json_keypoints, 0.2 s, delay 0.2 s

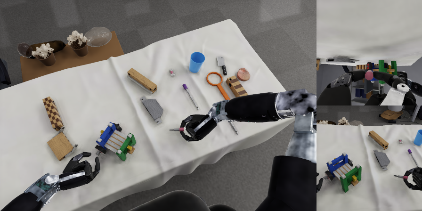R 329 -196 42, 38 77 -51, -90 45 0, 13, tips 27 24 142, 16 59 139, 2 26 75, -14 30 76, -32 34 79. L 358 134 50, 61 -72 -34, -77 -64 -3, 21, tips -15 26 140, -5 71 136, 6 33 70, 22 35 69, 39 39 69. Camera 125 -7 764, 41 -18 -89, -39 -92 1
{"right": {"points": [283.3, -288.4, 102.2, 344.1, -203.0, 41.5, 314.7, -188.3, 41.6], "thumb": [27.4, 24.1, 141.5], "index": [15.9, 59.4, 139.4], "middle": [1.8, 26.4, 74.6], "ring": [-14.4, 29.7, 76.1], "little": [-31.7, 33.5, 78.7]}, "left": {"points": [284.8, 220.3, 90.6, 342.1, 121.1, 49.2, 373.3, 147.0, 50.3], "thumb": [-15.4, 26.1, 139.6], "index": [-5.1, 70.6, 135.6], "middle": [5.7, 33.0, 69.5], "ring": [22.1, 34.6, 68.6], "little": [38.7, 38.8, 69.5]}}

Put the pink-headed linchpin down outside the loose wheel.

{"right": {"points": [283.5, -288.5, 103.8, 339.4, -200.1, 44.0, 321.5, -191.2, 44.0], "thumb": [27.4, 24.0, 141.6]}, "left": {"points": [284.8, 220.2, 90.2, 340.2, 119.4, 48.9, 375.5, 148.8, 50.2], "thumb": [-15.3, 26.8, 139.4], "index": [-5.1, 70.5, 135.5]}}
